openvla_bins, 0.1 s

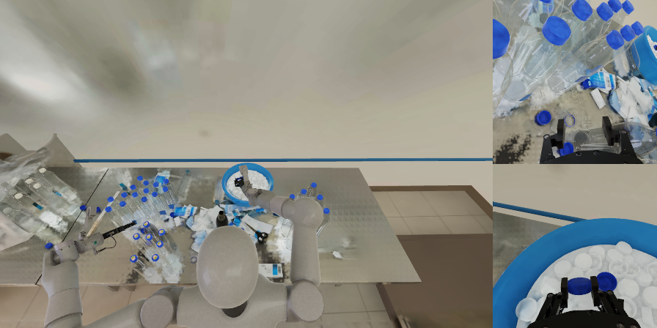R -47 100 1298, -34 -31 89, 93 -26 26, 28. L -593 310 1016, 41 -14 90, 82 -36 -44, 50. Camera 1115, 2 -69 -72

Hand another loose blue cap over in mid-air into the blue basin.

128 128 128 128 128 128 60 129 128 129 127 128 130 185
